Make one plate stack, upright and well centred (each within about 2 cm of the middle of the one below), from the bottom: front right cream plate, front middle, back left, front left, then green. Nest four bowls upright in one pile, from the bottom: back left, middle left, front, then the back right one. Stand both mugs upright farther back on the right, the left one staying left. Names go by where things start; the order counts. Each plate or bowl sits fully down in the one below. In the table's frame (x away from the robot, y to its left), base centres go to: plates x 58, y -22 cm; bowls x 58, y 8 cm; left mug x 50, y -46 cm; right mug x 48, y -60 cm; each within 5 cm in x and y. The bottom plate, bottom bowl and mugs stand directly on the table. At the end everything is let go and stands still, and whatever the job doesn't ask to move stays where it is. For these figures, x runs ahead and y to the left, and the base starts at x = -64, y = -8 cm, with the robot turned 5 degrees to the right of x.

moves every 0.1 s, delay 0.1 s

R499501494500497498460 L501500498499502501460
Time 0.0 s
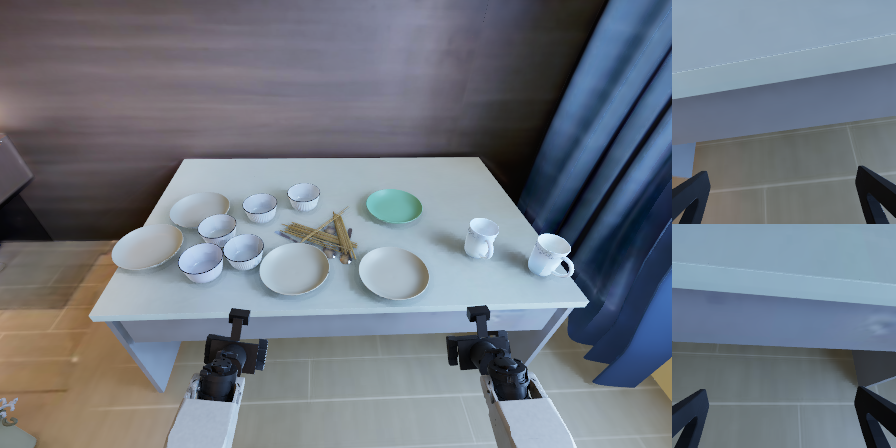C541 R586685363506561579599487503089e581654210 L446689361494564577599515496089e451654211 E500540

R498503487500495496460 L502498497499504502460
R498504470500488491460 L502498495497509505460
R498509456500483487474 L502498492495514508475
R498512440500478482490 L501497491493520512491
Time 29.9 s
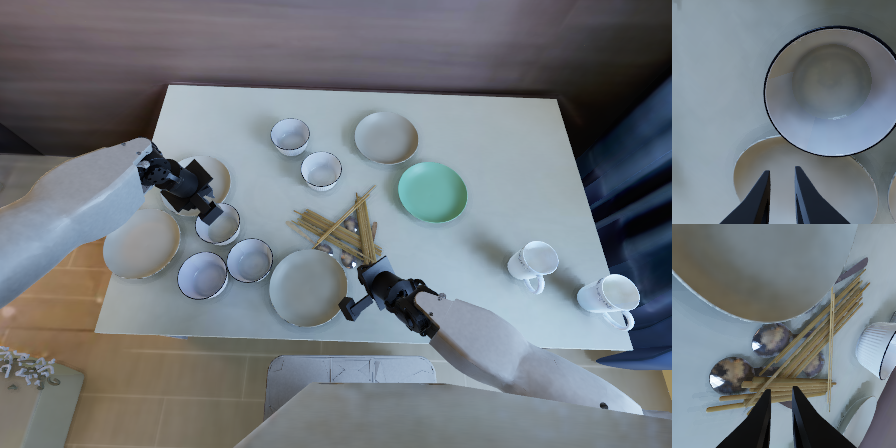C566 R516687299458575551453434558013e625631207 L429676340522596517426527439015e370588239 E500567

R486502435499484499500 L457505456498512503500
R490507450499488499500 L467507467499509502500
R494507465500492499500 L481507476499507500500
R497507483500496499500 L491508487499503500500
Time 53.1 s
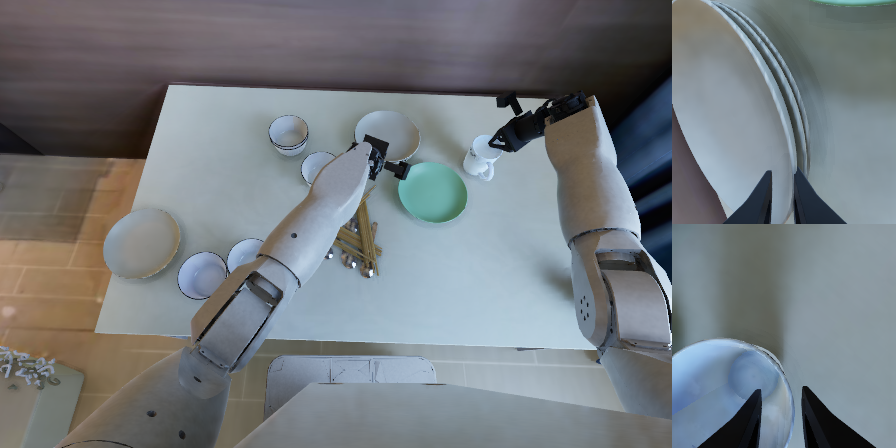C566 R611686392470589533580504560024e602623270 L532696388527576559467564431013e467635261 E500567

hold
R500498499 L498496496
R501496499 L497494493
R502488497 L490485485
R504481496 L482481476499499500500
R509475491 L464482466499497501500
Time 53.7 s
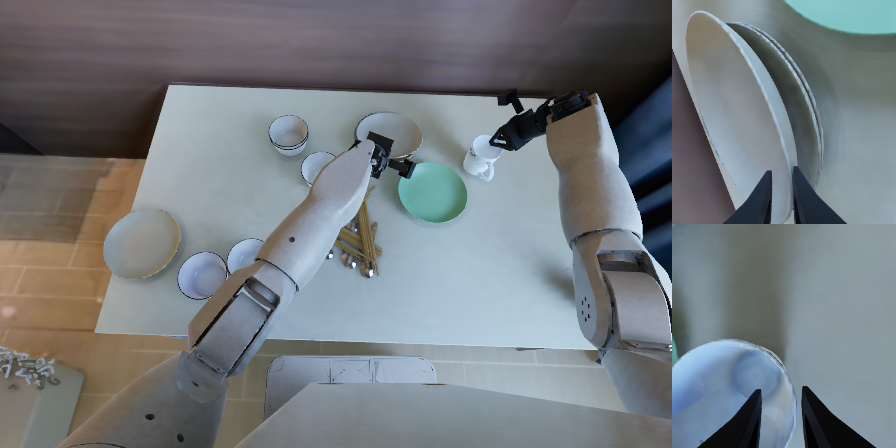C566 R611681392469589533579505561024e603624268 L533688383529575559467566432013e462637256 E500567

R513473486 L452485462500495501500
R519476476 L440493459500494501500
R523480469 L434501457499494501500
R527489460 L431504456498494501500
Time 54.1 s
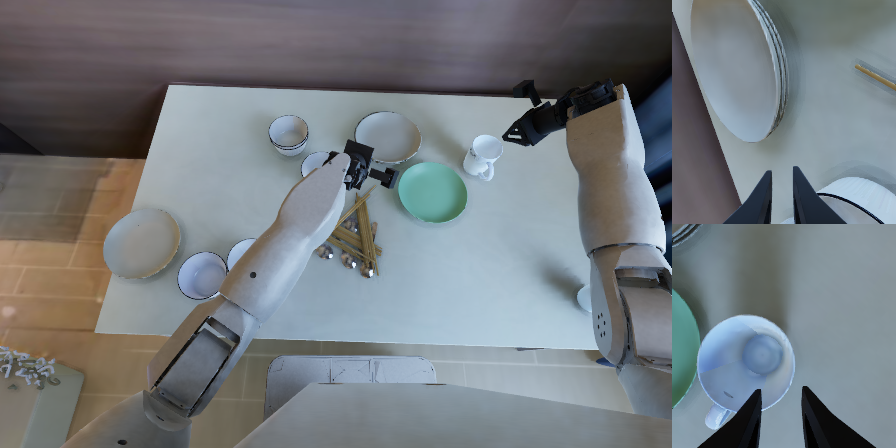C566 R616671385469589534579504561024e610625260 L514681370525575562472566431013e447641242 E500567

R529496455 L431503457498494501500e445498454
R530501451 L433502458498494501500e447494455
R530503449 L432501458499494501500
R530503449 L432501457499493501500
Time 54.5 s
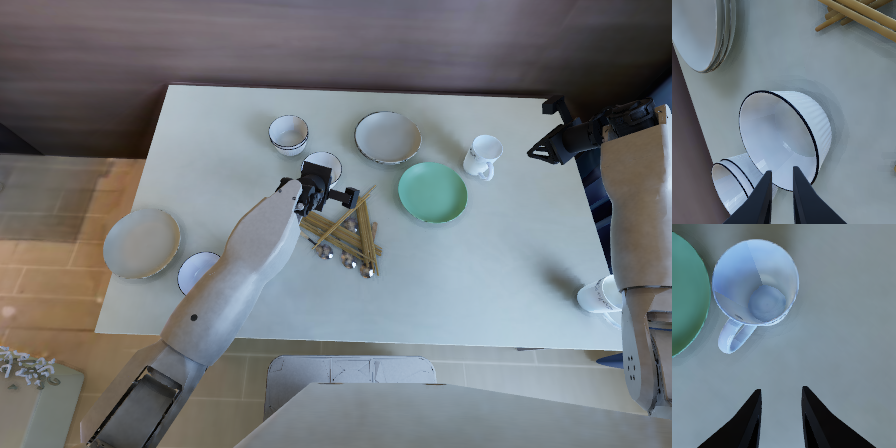C566 R627669368469589534580504560024e618629244 L488680356520575563478566428013e428640225 E500567

R529502450e513505456 L435503455498494501500
R528501450e511503457 L437502455498494501500
R527502451 L437501457499494502500
R514504468 L460502470499496502500e469481471
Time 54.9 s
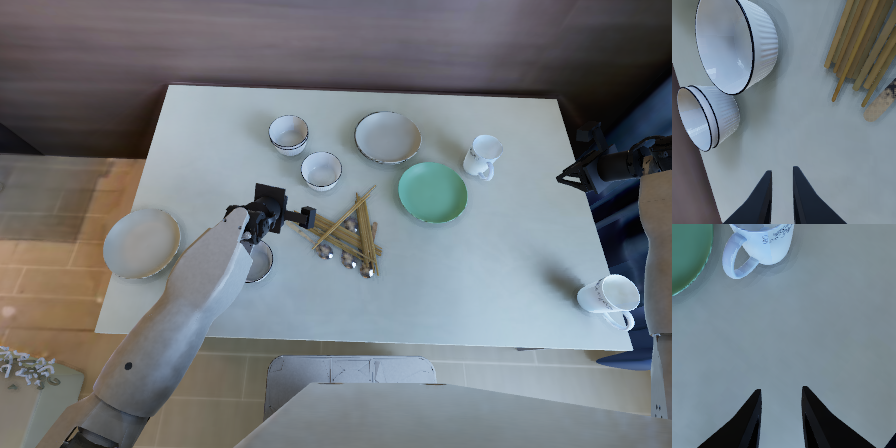C566 R639668349470589534580504560024e623630229 L464679342514575564485566426013e413635209 E500567

R516503468 L463503470498497501500e471479472
R510498481 L475499480
R516498471 L462496477500497501500
R513502479 L472503479
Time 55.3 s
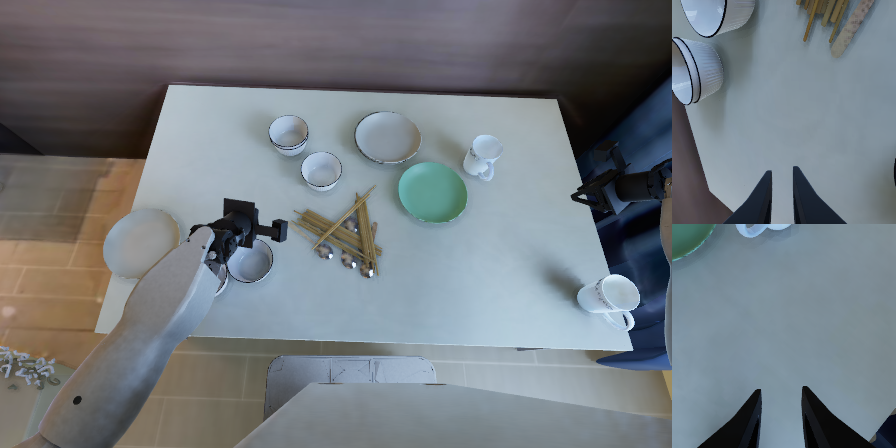C566 R644668340470589534580504560024e626630219 L452679334512576564488565425013e404629198 E500567

R516501469 L464502472498497501500
R510501479 L474502478
R516499470 L465498476499497501500
R512501479 L472502478
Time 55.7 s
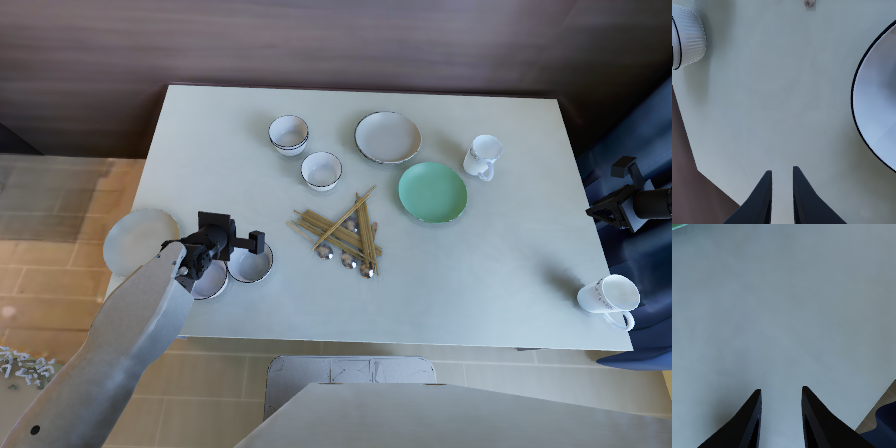C566 R650668331470589534580504560024e628629211 L440679327509576564491565424013e398624190 E500567

R517500469500499501500e510491473 L465501474499497500500
R511502479e510491480 L474503478
R518501469 L466503473499497501500
R514500479 L473504477
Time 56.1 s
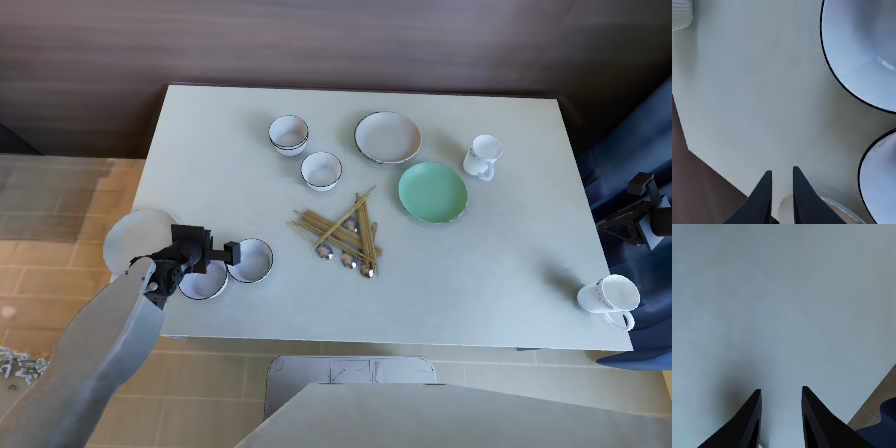C566 R655668321468589534579505561024e630627203 L428679320506576565494565424013e394617181 E500567

R517499470 L465505473499497500500
R509502478 L473506478498498500500
R516501469 L460509470498496501500e490476476
R521501461e508486468 L450513463498495500500
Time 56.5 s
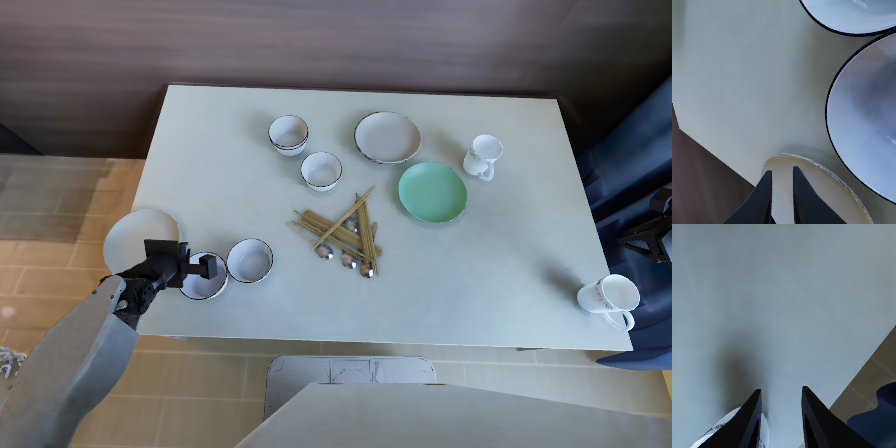C566 R661668313469589534579504561024e632625194 L416680312504576565497565424013e392611172 E500567

R525500453e509483462 L436512458499494501500
R525506454 L435519452497494501500
R521508462 L441521452497494500500
R513510474 L454522461497495500500e514494475
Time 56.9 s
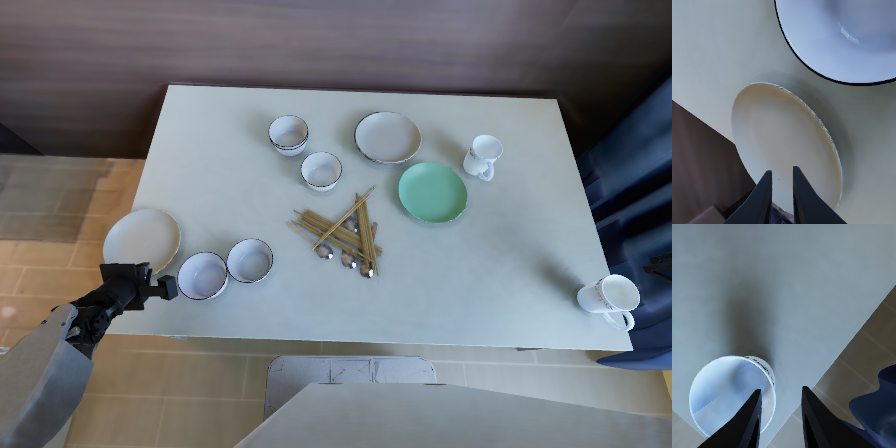C566 R671668296470589534580504560024e634621184 L391683299498575566502566425013e391604163 E500567

R508510481 L467521470497496500500e519504483
R503509489e502494492 L484516484
R501507494e503494494 L493511493
R502503497 L497504499e509507499
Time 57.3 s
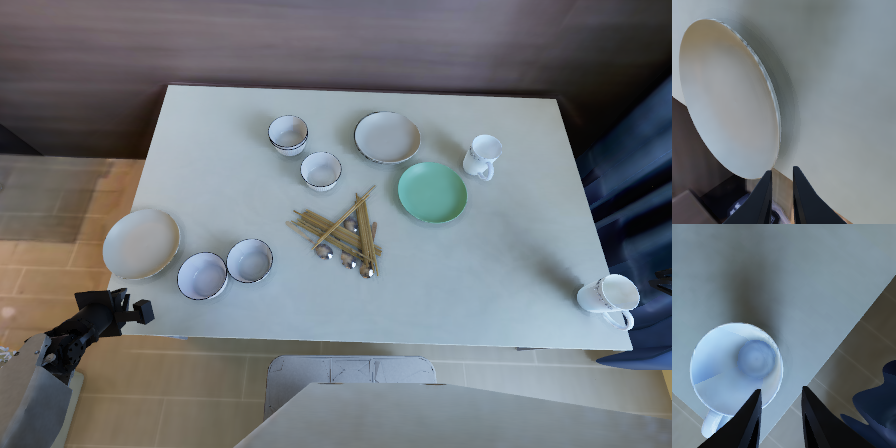C567 R674674290469589534580505560024e635623179 L384694289496577563506563423013e397607156 E500567

L498499502e508506500
hold
hold
hold
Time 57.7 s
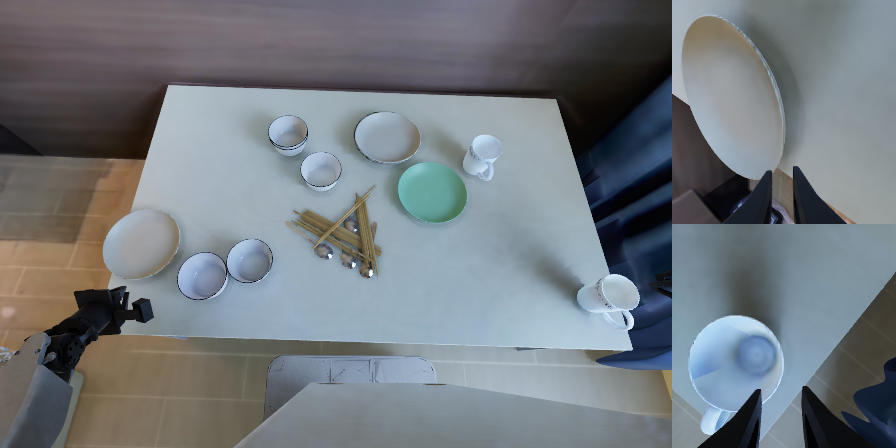C567 R674674290469589534580505560024e635622179 L383693290496576564505565424013e399608156 E500567

hold
R499504502500500500509 L499505503500500500516
R498510504500500500509 L497510508500500500516
R496520506499500501506 L495519518500501500510
R495527509 L494523527e506525528
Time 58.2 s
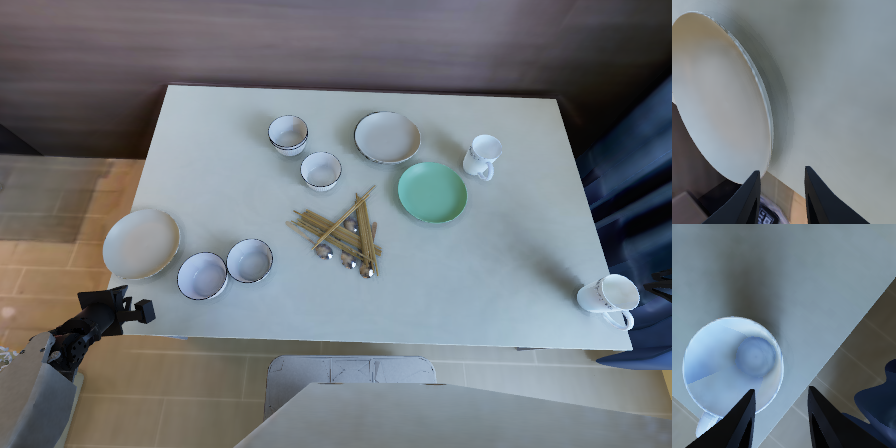C567 R674679291468589533579506561032e635623180 L383699291497578563505563423028e399611160 E500567

R495527508 L494522529e508525528
R496524506 L495517528
R498515503 L499511518
R500507502 L500506510
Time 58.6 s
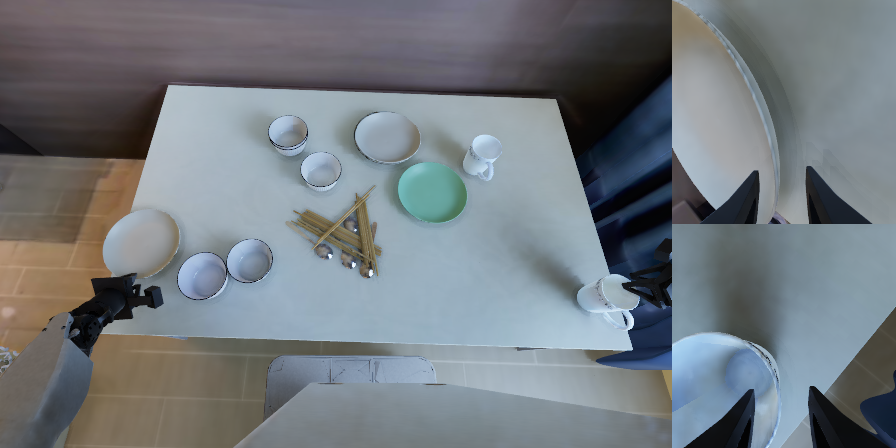C567 R672689293468589533579506561033e633625184 L382707301497577564504564423029e401618168 E500567

R500502501 L499502504
L498500501
hold
L501498502
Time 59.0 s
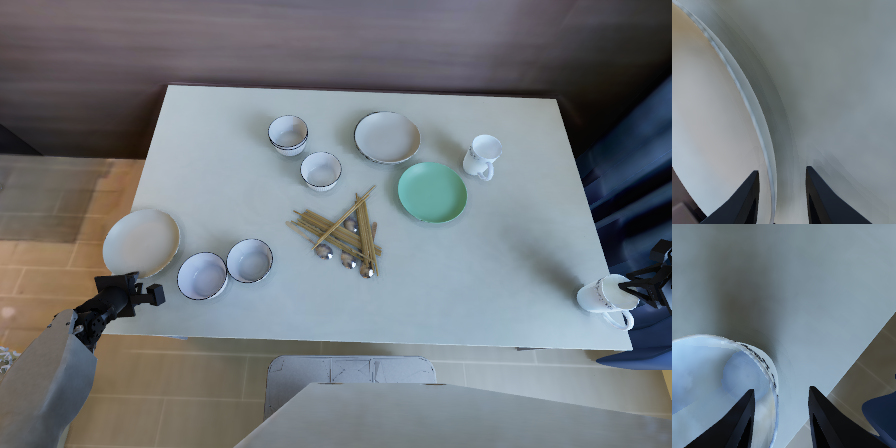C567 R672689294468589533579506561033e633626184 L381707301496577564504564423029e401619169 E500567

L501498502
L501498501
L501498501
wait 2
R500499500500500500467 L500497502500500500471
R500499500500500500467 L500495505500500500471
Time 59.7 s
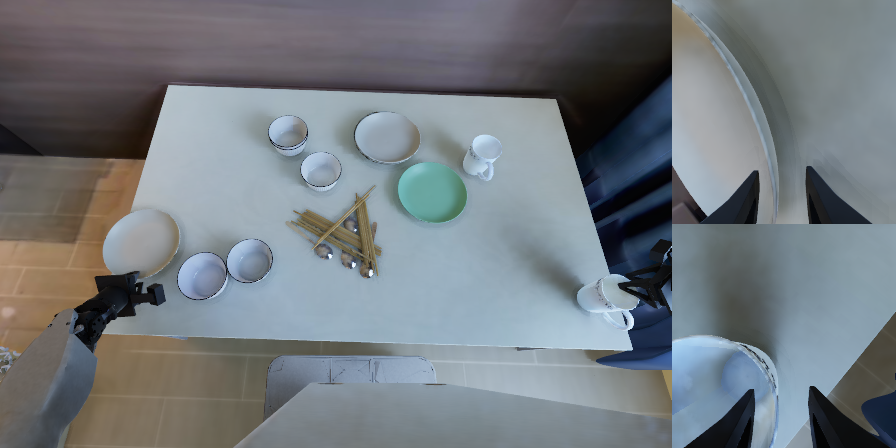C567 R672689294468589533579506561020e633626184 L381707301496577564504564423016e401619170 E500567

R500499500500500500481 L499495504500500500484
R500499500500501499494 L499498501500500500495
R500498500500500500494 L499495500500500500495
R500497499500500500494 L499492499500500500495
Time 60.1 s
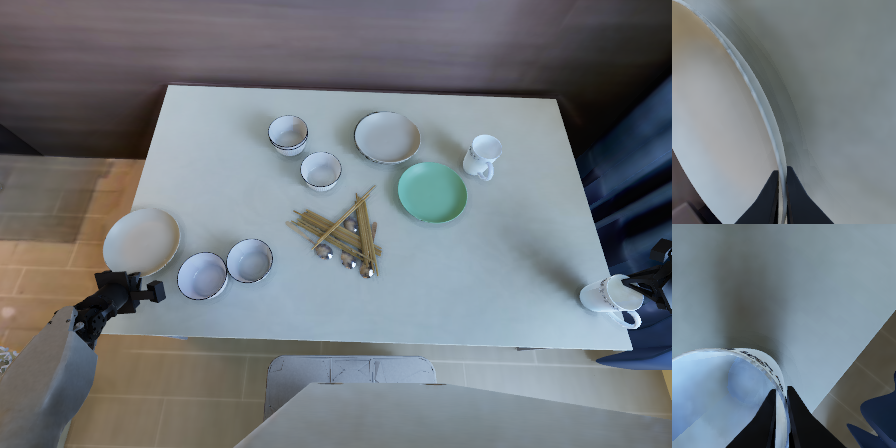C567 R672689294468589533579506561007e633626184 L381706303497576565504565424005e401619170 E500567

R500491500 L502478501
R500487499 L504466503
R499482503 L513454510501501500495
R498477507 L520448515
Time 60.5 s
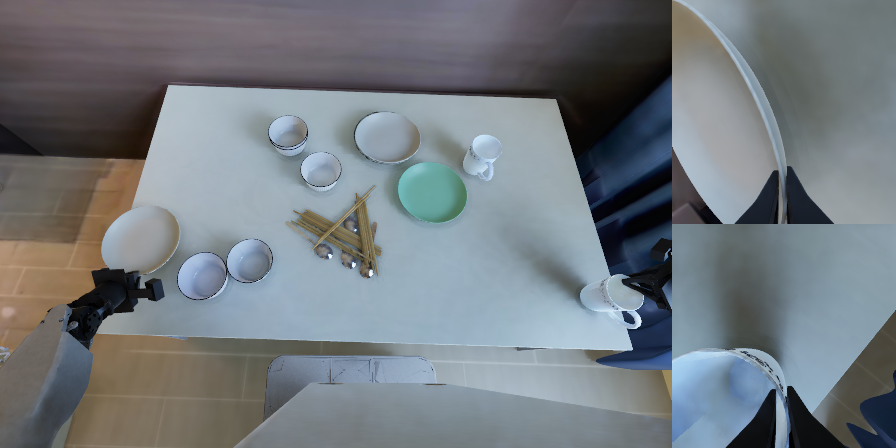C567 R671687294468589533580506560007e633626184 L385697303497578563504563422005e400618168 E500567

R497476515500501500494 L532447521501504500495
R497474522501502500494 L538450525502505500495
R495478530501502500494 L544460529502505500495
R492482536501502500494 L547468533502505500495
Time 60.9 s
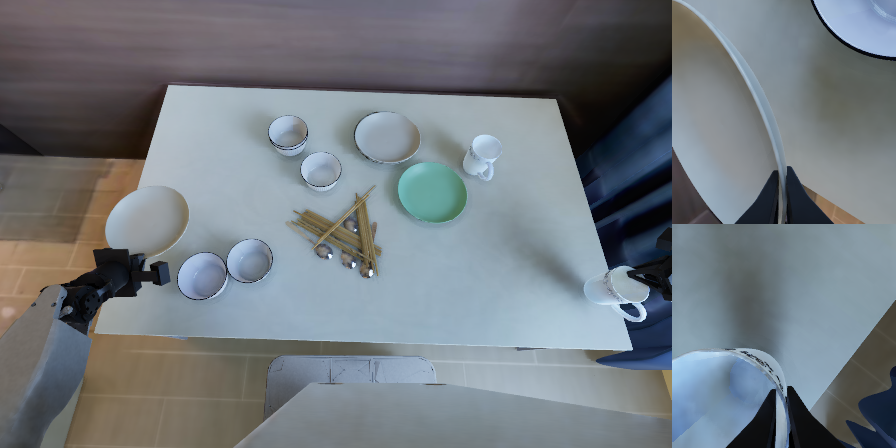C567 R670681300470589533581506558007e635626188 L399680310501578563500563422005e397617171 E500567

R492486542501503500494 L552479536501506500495
R492489545501503500494 L552483539502506501495
R493490546501503500494 L551486540503505501495
R497489530 L530487528503503501495
